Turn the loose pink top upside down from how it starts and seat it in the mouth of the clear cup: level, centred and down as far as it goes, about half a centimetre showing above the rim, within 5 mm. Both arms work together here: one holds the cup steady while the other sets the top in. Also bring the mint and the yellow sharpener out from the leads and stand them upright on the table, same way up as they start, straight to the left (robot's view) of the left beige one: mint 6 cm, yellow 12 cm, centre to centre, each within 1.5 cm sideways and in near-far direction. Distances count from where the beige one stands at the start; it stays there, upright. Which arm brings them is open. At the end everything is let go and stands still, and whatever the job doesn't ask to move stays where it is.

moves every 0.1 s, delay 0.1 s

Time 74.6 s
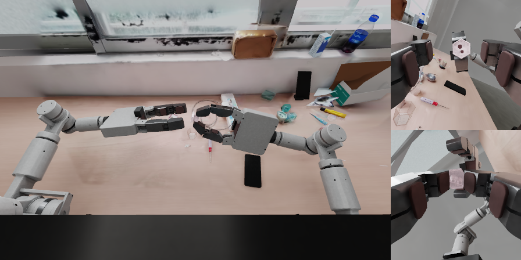C558 R501637350403483517476581446026e605647249 L489636352599487503497459409101e377638269 E500558

R500498501500500502500 L502499499500500498500
R500498501 L502498499
R500498501500500502500 L502498499499500498500
R500498501 L502499499
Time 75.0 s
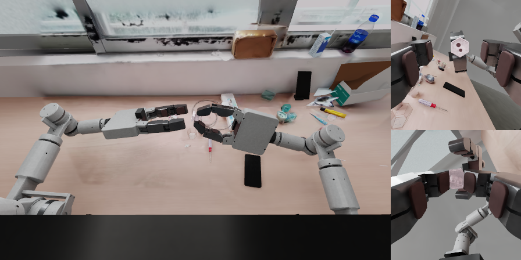C558 R501637350403481517475580446026e604646250 L489636351599484503497459409101e378639269 E500558

R500498501501500501500 L502499499
R500498501501500502500 L502498499500500499500
R500498501 L502498499500500498500
R500498501e503502502 L502499499
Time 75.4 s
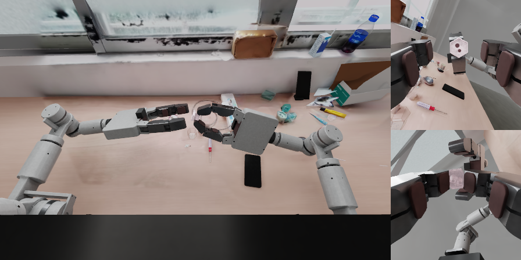C558 R501636350404479517473580447026e604646251 L490635351598483503496459409101e379639268 E500558

R500497501500500502500e503502503 L502499499500499498500
hold
hold
hold
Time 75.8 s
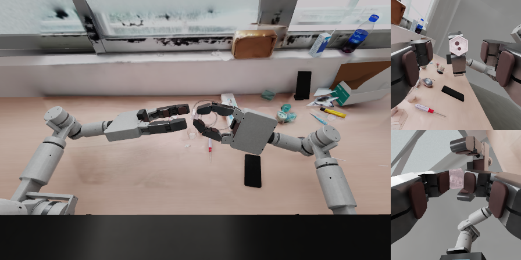C558 R501635350404477517471580447026e604646251 L491635351598481504496459409101e381640268 E500558

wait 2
L502498500
L505497500
L506497500
L505497500499500500500
L504497500
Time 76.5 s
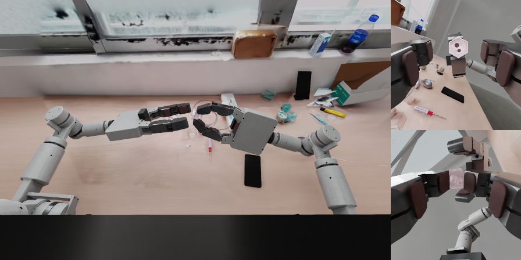C558 R501635350404477517471580447026e604646251 L493634351598480504496459409101e381640267 E500558

L504497500
L504498500
L503498500
L503498500
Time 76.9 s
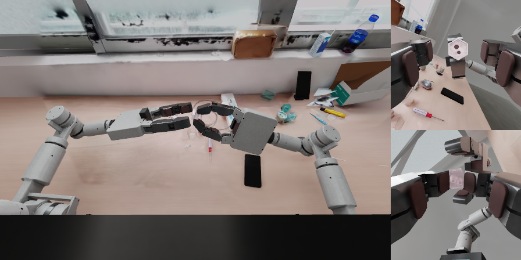C558 R501635350404477517471580447026e604646251 L494633351598480504496459409101e382640267 E500558

L503498500
L503498500
L502498499
L502498499
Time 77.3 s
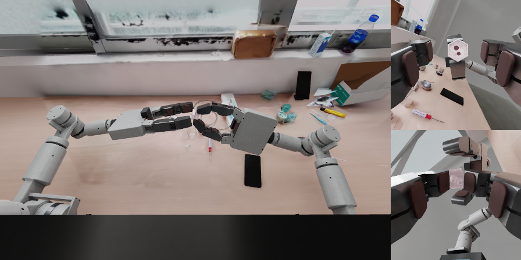C558 R501635350404477517471580447026e604646251 L495633351598480504496459409101e382640267 E500558

L502499500
L503498500
L503498500
L502498500
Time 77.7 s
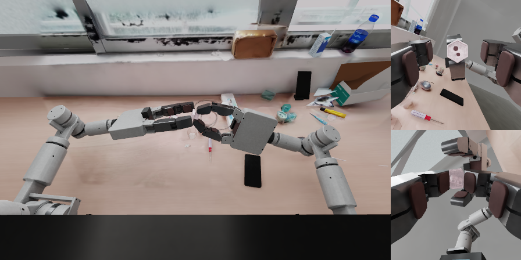C558 R501635350404477517471580447026e604646251 L496632351598480504496459409101e383640267 E500558

L502499500
L502499500499500500500
L502499500
hold
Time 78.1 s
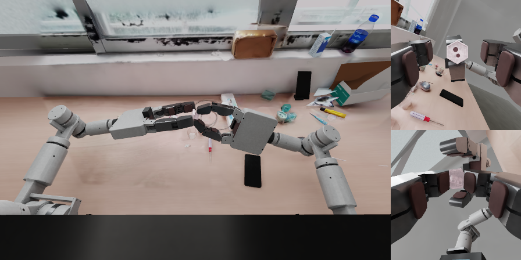C558 R501635350404477517471580447026e604646251 L497632351598480505496458409101e383641267 E500558

hold
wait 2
L501500499500501500487
L501500499500501500487
L501500500500500500494
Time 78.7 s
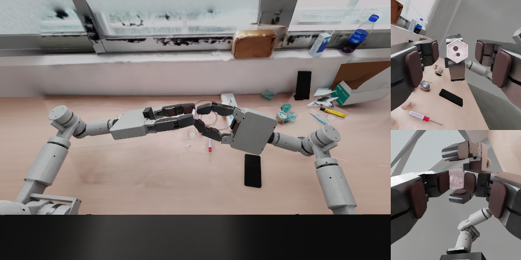C558 R501635350404477517471580447026e604646251 L497632351598480504495457410084e383641267 E500558

L501499500500500500492
L501499500500500500489
hold
L500500499500501500510
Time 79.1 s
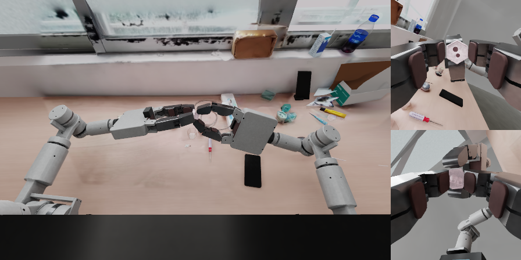C558 R501635350404477517471580447026e604646251 L497632351598480504496458409068e383641267 E500558

L500500499500501500495
L501499500
hold
L500500500500500500492
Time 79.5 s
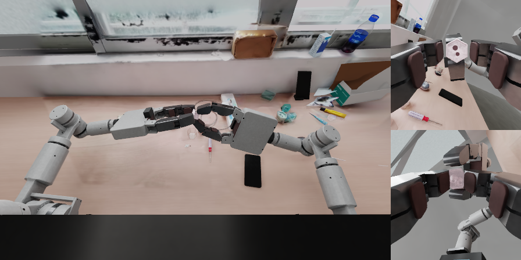C558 R501635350404477517471580447026e604646251 L497632350598481504495457410055e383640267 E500558

hold
L501499500500500500507
L502499500
hold
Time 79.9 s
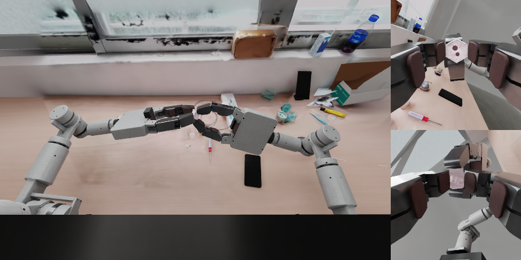C558 R501635350404476517471580447026e604646251 L498632350598480504495457410047e383640267 E500558

L502499500
hold
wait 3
R501500500500500500515
R502500500500500500515
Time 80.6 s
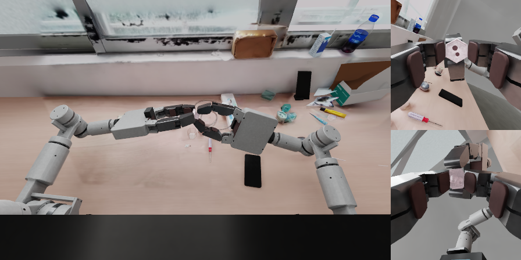C558 R501635351404476517471580447036e604646251 L498632350598480504495457410047e384641267 E500558

R506501499
R510502498
R513503498500500500512
R514503498500500500515
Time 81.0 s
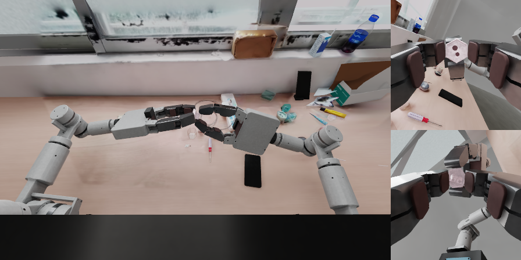C558 R505636350404476517471580447049e606646251 L498632350598480504495457410047e384641267 E500558

R514503498
R514503498
R515503498
R512503498
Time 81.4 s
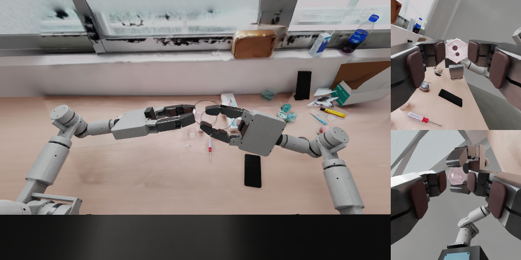C558 R510637349404476517471580447052e608646250 L498632350598480504495457410047e383641267 E500558

R505507501496502499506e494502491 L500504503499499506500
R500511503491504498500e490503481 L500508506497497513500
R499508503492504499500 L499506504498498511500
R498510502492503499508 L500507502498499511500
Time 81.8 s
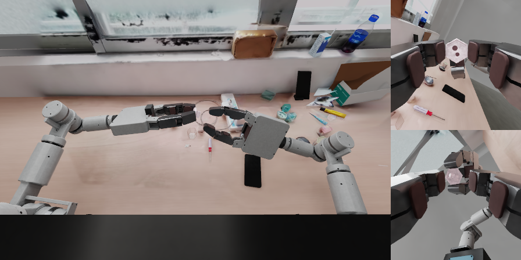C558 R512641350405480523470575441057e607647245 L499633352600492506502455411047e379640265 E500558

R498512503490504498505 L500509505497498513500
R498510501492503498500 L500505503499498510500
R498510500492503498508 L500506504499498511500
R498512503490505498505 L500508505497497514500
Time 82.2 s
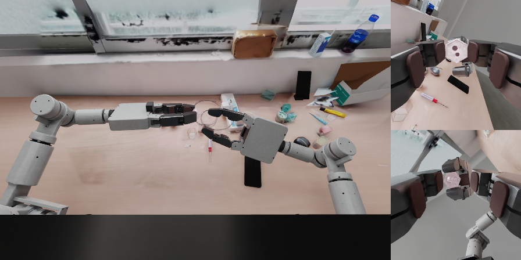C558 R512645351405485529469569434063e606648239 L499637354599508509512452413047e374639265 E500558

R498509501492504499500 L500506503498498511500
R498509501492503499506 L500506503499498510500
R499512503490504498500 L500508506497497513500
R498510501492503498500 L500505505498498511500
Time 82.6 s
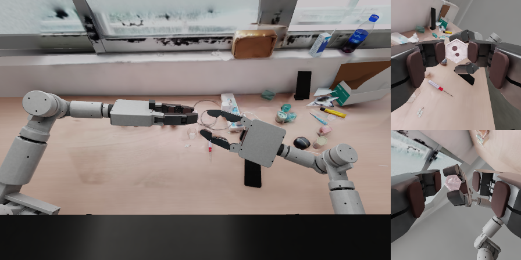C558 R511650353407492536466560427067e605647232 L499641356596526512524451416047e370637268 E500558

R498510501492503499508 L500505505499499511500
R498512503490505499506e503488485 L500508506497498513500
R498509501493504498500e504478489 L501504505498498511500e481463518
R498509500492503498506 L501503504499498511500e476457522
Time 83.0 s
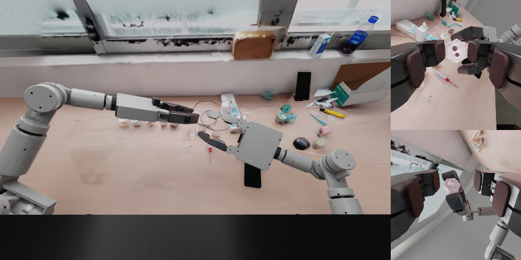C558 R510655354410499543463550422074e604646225 L500646359589544514536452420047e365629278 E500558

R498511503490504498500 L498508503498498513500
R497510501492503499500 L499506504498498511500
R497509501493503499507 L499506505498497511500
R499512502491503498500 L499507505498497512500e491461535
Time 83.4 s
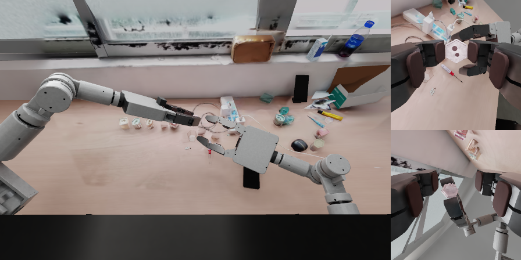C558 R509665354412508547459541418081e604646220 L499654359580559514546455424047e358618289 E500558

R498511502492503498500e504498493 L499506506499498512500e504471531
R498512502492504499507 L499506506499498512500
R498514501492504499500 L501504506499497511500
R498513502492503498500 L502504506499497511500
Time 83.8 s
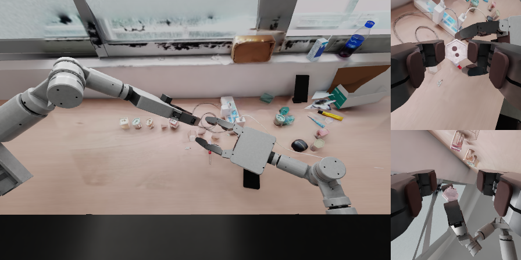C558 R509670355415515550456532416085e604645217 L498657361569571515556462426047e359609299 E500558

R498507501495502499500e505499499 L502502503500498506500
R498506501495502499500e505499498 L502501504500498506500e523503508
R499512501492503498505 L501506504499496510500e534502512
R498512502492503498507 L505504504500496510500
